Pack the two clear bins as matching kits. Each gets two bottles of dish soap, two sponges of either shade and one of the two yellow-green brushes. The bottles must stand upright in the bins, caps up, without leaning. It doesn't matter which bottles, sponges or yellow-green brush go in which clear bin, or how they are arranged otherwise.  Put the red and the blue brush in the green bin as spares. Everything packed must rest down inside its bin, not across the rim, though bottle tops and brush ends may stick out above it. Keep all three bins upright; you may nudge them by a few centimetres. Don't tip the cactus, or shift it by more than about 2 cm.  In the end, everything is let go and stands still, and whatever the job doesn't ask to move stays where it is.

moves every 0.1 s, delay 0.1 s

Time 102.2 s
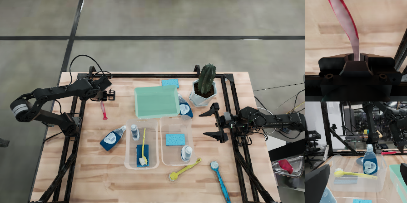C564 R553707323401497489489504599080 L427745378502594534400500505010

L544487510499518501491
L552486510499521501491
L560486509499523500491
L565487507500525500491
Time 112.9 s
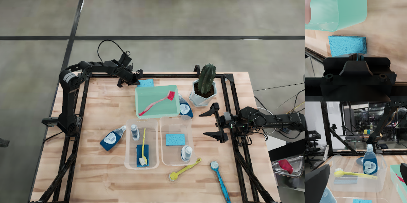C564 R553707323401497489489504599080 L479757406563578500422563500000

L489503500
L489503500
L487503500
L484502500
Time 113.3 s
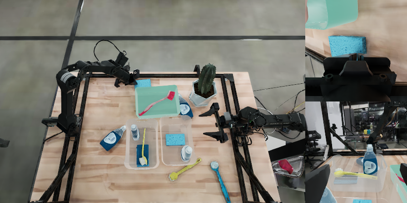C564 R553707323401497489489504599080 L474758406563578500422563500000

L484502500
L490502499
L490502499
L487502499
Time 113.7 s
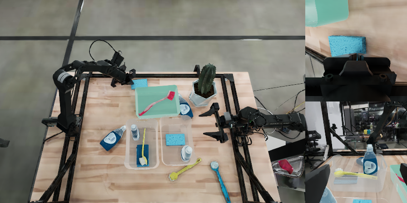C564 R553707323401497489489504599080 L469758407563578501422563500000

L484503499
L485502499
L490502499
L491502499
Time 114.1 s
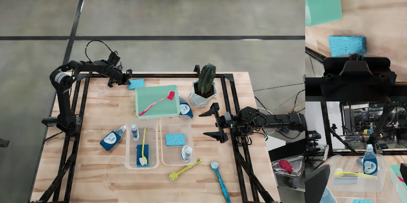C564 R553707323401497489489504599080 L464758406563578501422563500000

L489502499
L489502498
L490502498
L493502498
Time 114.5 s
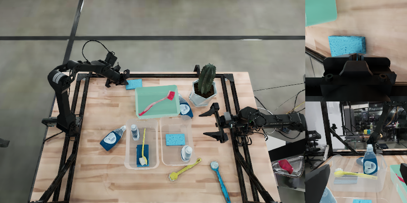C564 R553707323401497489489504599080 L460758406563578501422563500000

L497496499
L499490499
L500491499
L501489501500500501540
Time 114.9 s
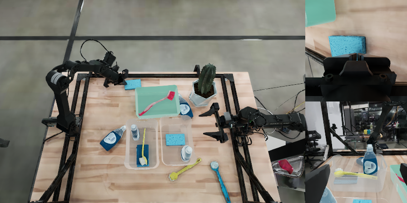C564 R553707323401497489489504599080 L458756406562578500422562500000

L501487500500500501540
L501485500501500500540
L500491501501500500531
L500497501500500500518
